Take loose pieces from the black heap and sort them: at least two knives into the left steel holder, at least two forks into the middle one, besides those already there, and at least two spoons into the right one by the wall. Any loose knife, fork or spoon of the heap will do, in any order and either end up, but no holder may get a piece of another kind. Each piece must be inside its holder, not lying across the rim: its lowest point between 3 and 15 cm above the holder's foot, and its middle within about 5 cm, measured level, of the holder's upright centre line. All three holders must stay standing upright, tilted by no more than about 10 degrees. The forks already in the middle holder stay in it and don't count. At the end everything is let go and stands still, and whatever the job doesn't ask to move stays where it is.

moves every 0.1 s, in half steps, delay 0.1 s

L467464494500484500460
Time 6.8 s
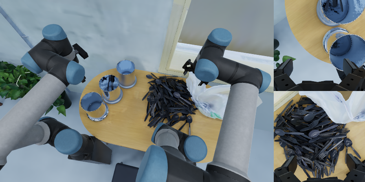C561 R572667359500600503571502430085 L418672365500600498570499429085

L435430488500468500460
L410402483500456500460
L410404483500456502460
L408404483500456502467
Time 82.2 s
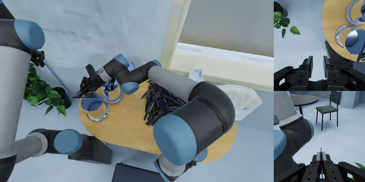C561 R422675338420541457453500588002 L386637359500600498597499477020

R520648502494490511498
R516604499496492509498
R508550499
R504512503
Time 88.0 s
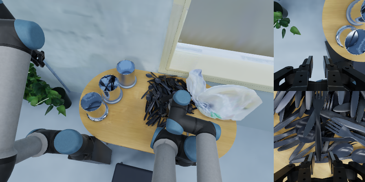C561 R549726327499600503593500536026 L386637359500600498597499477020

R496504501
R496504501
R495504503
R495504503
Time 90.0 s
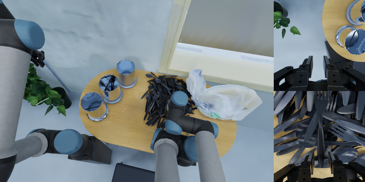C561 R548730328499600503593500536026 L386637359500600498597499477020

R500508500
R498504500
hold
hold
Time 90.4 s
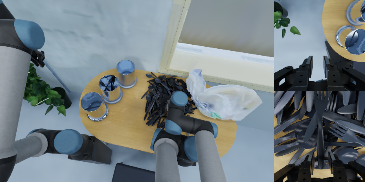C561 R547730328499600503593500536026 L386637359500600498597499477020

hold
hold
hold
R500500500500500500474
R500500500500500500474
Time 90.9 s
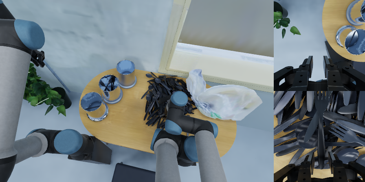C561 R547730328499600503593500536025 L386637359500600498597499477020

R500500500500500500476
R500500500500500500489
R500500500500500500488
R500500500500500500488
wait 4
R504496489
R508494477
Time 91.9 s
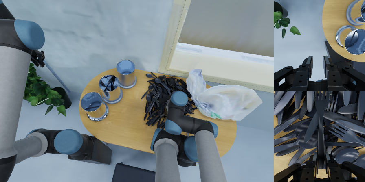C561 R547730328499600503593500536012 L386637359500600498597499477020

R512490470
R508492477
R500462488500496498490
R491434494499492494490
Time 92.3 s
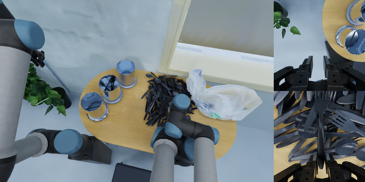C561 R549728323499600503593500536012 L386637359500600498597499477020

R471406513498480487490
R454406528497472481490
R444404540496466479490
R444406538496466479490
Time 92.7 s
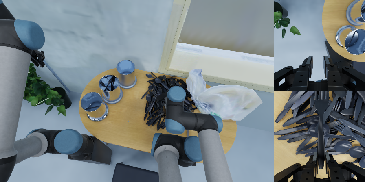C561 R543713326507600502587493548012 L386637359500600498597499477020

R444404538494466479490
R442404540494466479490
R463438526497478485490
R484474511499490494490
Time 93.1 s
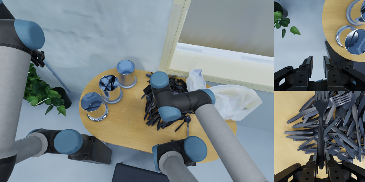C561 R535698332519598501575485564012 L386637359500600498597499477020

hold
hold
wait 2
R499492508500494498490
R493474529498478489490
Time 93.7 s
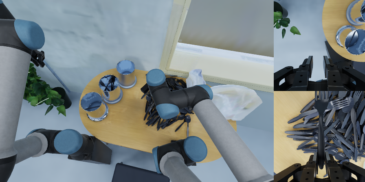C561 R533695334521598501572483567012 L386637359500600498597499477020

R480450563494456477490
R459428600490434464490
R430416627488418455490
R394414645487406447490
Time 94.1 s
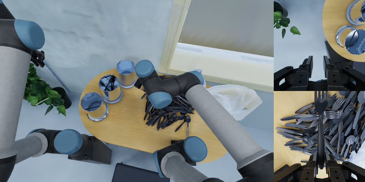C561 R528685346535593506546477586012 L386637359500600498597499477020

R354422650487400441490
R315436643487398437490
R289454619487404437490
R282472590489412439490
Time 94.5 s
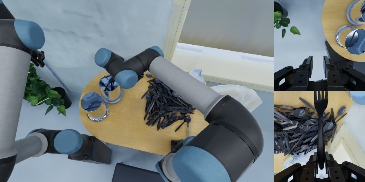C561 R501671373557577529479480596012 L386637359500600498597499477020

R296486560492426446490
R333496534496444457490
R389502516499466473490
R450504505498486487490
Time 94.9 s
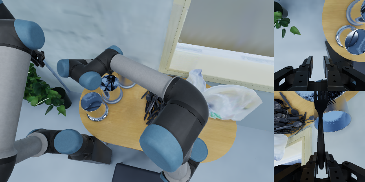C561 R466668383561559553436497577012 L386637359500600498597499477020

R488502500
hold
hold
hold
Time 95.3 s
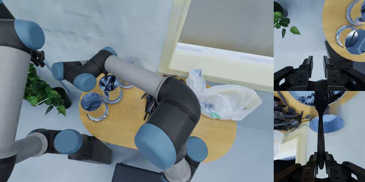C561 R463668384561558555433500574012 L386637359500600498597499477020

R494544501
R482634497
R480714486
R488700479
R497610485
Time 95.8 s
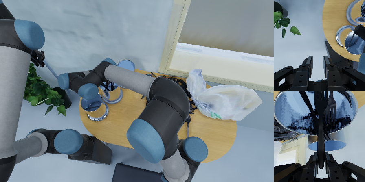C561 R460688383561558555433500575011 L386637359500600498597499477020

R499532494
hold
hold
hold
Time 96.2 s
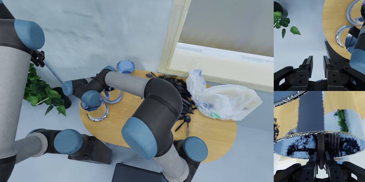C561 R460701381561557555433500575011 L386637359500600498597499477020

hold
R500500500500500500514
R500498500500500500514
R493474493500500500514
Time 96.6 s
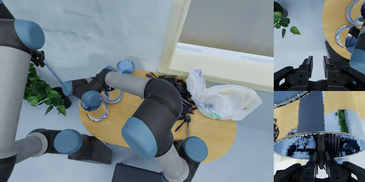C561 R460701381561558554433500575016 L386637359500600498597499477020

R486450487500500500506
R475424479
R472414476
R467404471
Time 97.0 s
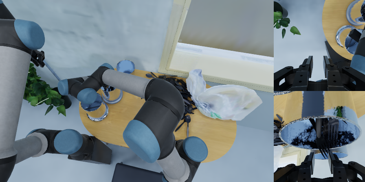C561 R457693379561557554433501575025 L386637359500600498597499477020

R465400471
R477432481
R491464492
R500490500
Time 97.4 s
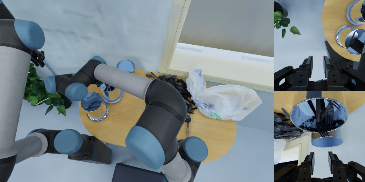C561 R452680374561557554433501574025 L386637359500600498597499477020

R500490500
R500490500
R502492500
R500494500
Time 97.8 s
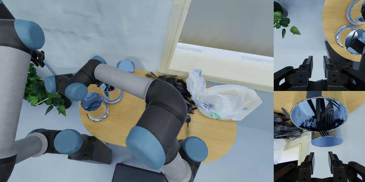C561 R452680374561557554433501574025 L386637359500600498597499477020

R500496500
hold
hold
hold
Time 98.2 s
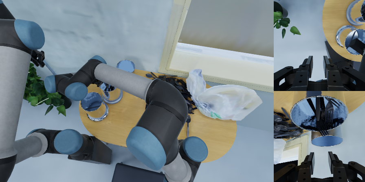C561 R452679374561558554433500575025 L386637359500600498597499477020

hold
R506500501502502502500
R524500502503508507500
R551500501506520513500
R579500500508532522500
R602504497513542529500
R621508492516550534500
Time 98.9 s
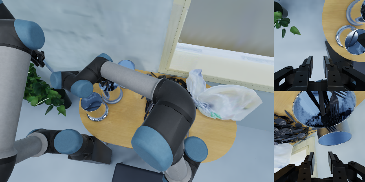C561 R462679374562561548445491583025 L386637359500600498597499477020

R635512482520560536500
R646516472522568537500
R650522459523574539500
R650528447525578539500
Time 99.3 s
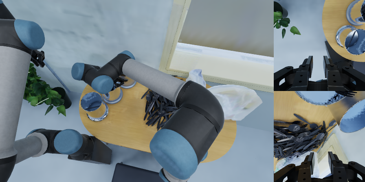C561 R486681370563571533483471594025 L386637359500600498597499477020

R644536435528582538500
R636542426526586535500
R623548417526588533500
R610552413525586531500
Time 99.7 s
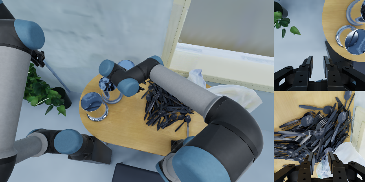C561 R512688358557581514539459582025 L386637359500600498597499477020

R594556410524584527500
R580558411522580524500
R564558416520576522500
R551554424517568517500
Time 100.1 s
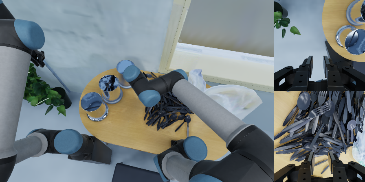C561 R528698342545589499580460544025 L386637359500600498597499477020

R538550436514560515500
R526542446510548512500
R517532461506536509500
R511520476503522505500
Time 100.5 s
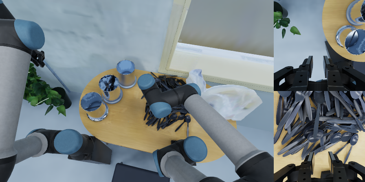C561 R535706331535593493594466509025 L386637359500600498597499477020

R506510491502510502500
R502504498
hold
hold
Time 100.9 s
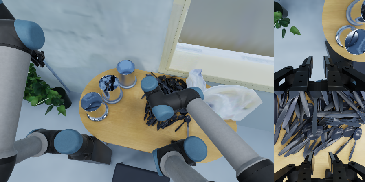C561 R536707329533594492595467502025 L386637359500600498597499477020

hold
R503508496500508500500
R510526488505528505500
R519548475510554512500
R523568466515578517500
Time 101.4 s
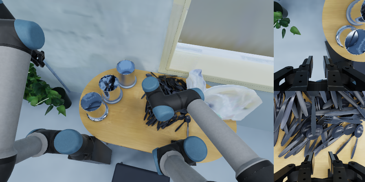C561 R537710327530595490595469492025 L386637359500600498597499477020

R519578463515592519500
R513580464515596519500
R506574469513590519500
R502560476512574514500
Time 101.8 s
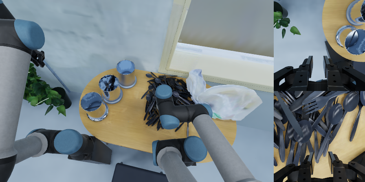C561 R540722322514598487582481446025 L386637359500600498597499477020

R501540486506550509500
R499518494504522503500
R498504500502506500500
hold
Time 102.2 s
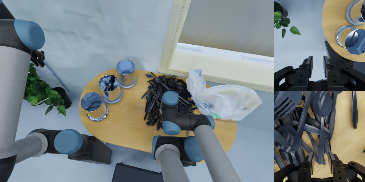C561 R540730319504599489558489420025 L386637359500600498597499477020

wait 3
R500502498
R500504498
R500506498
R500506500
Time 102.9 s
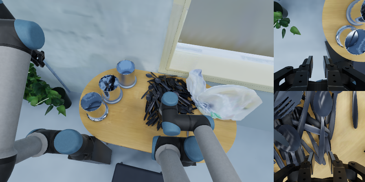C561 R540731318504599490558490419025 L386637359500600498597499477020

R500506500
R500506500
R500506498
R500506498
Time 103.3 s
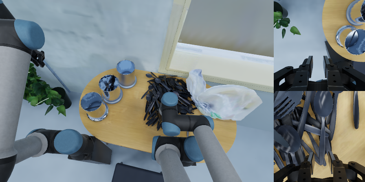C561 R540732319504599490558490419025 L386637359500600498597499477020

R500506498
R500508498
R500508498
R500508498
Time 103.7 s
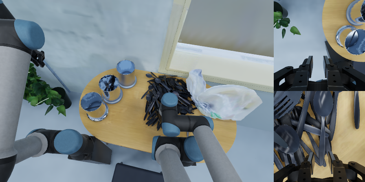C561 R540733318504599490558490419025 L386637359500600498597499477020

R500506498
R500506498
R500506498
R500506500
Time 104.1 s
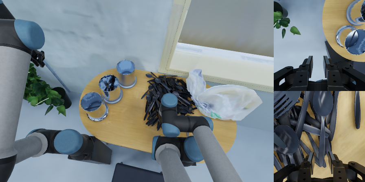C561 R540734318504599490558490419025 L386637359500600498597499477020

R500506498
R500506498
R500508498
R500508500
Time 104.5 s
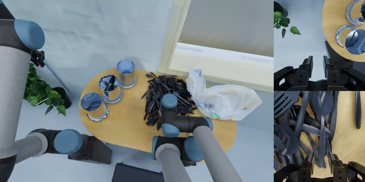C561 R540735318504599490558490419025 L386637359500600498597499477020

R500506498
R500506498
R500506498
R500506498
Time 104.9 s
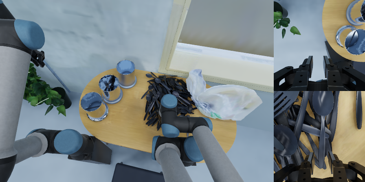C561 R540736318504599490558490419025 L386637359500600498597499477020

R500506498
R500506498
R500508500
R500506498
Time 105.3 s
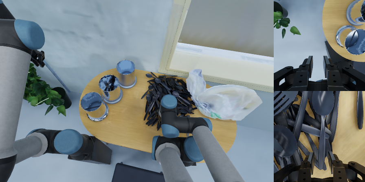C561 R540737318504599490558490419025 L386637359500600498597499477020

R500506498
R500504498
hold
hold
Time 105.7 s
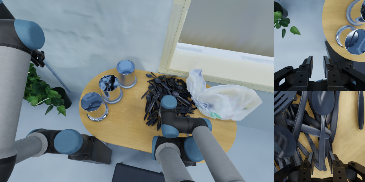C561 R540737318504599490558490419025 L386637359500600498597499477020

hold
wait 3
R500500500498500500475
R500500500498500500475
R500500500500500500476
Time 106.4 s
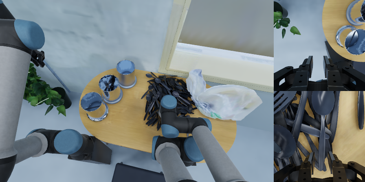C561 R540738318504599490558490419024 L386637359500600498597499477020

R500498500500500500488
R500498500500500500488
R500498502500500500488
R500500502
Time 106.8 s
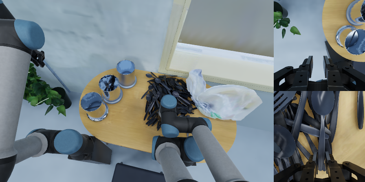C561 R540737317504599489558489419012 L386637359500600498597499477020

hold
hold
hold
R493480495500514500490
R484460489500530500490
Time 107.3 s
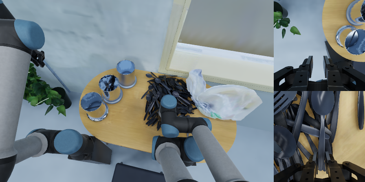C561 R540737317504599489558489419012 L386637359500600498597499477020

R481440492500542502490
R482434499501544504490
R468422533501538516490
R452416560503532527490
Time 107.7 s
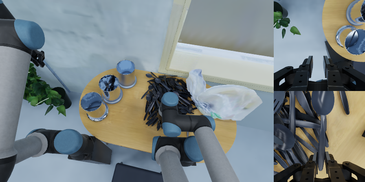C561 R537729316500599488540489409012 L386637359500600498597499477020

R440414584503526537490
R440416584503526537490
R439416586503526537490
R439414586503526537490
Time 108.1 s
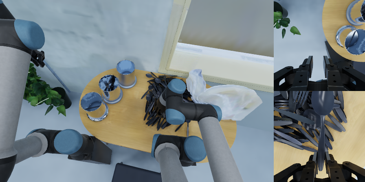C561 R526712330476597492522498402012 L386637359500600498597499477020

R439414586503526539490
R439414586503524539490
R463446556502516525490
R485476526500506510490
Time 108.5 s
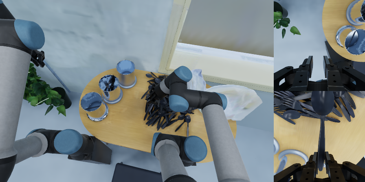C561 R515697345453588500506503400012 L386637359500600498597499477020

hold
hold
hold
hold
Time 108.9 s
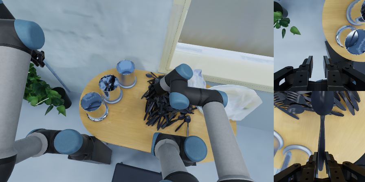C561 R514696347451587500505503400012 L386637359500600498597499477020

R498496510502502500490
R490486535504508503490
R477470571507514507490
R460456606508520514490
R445444632511524518490
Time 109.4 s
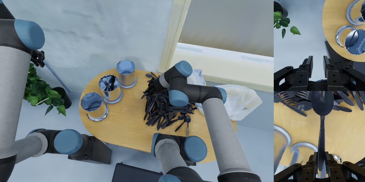C561 R512692355449586505499506400012 L386637359500600498597499477020

R430438648510526524490
R416434655509526530490
R404436653506522534490
R394440645506520536490
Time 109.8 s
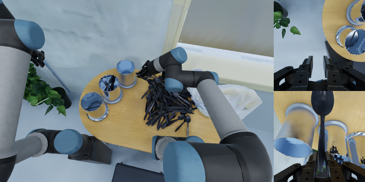C561 R499681381438576519482510402012 L386637359500600498597499477020

R389448628503516537490
R391458606499512536490
R399468583498506534490
R411478561496502530490
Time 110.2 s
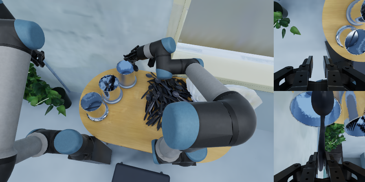C561 R480672404425560527470506405012 L386637359500600498597499477020

R431488542496500524490
R457494523497500514490
R480498509
R494500501
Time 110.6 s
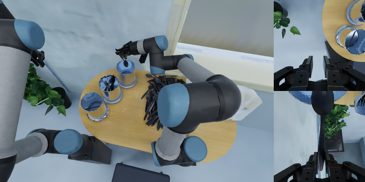C561 R469670412418550527469500405012 L386637359500600498597499477020

hold
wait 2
R500520502
R503572507
R507634507
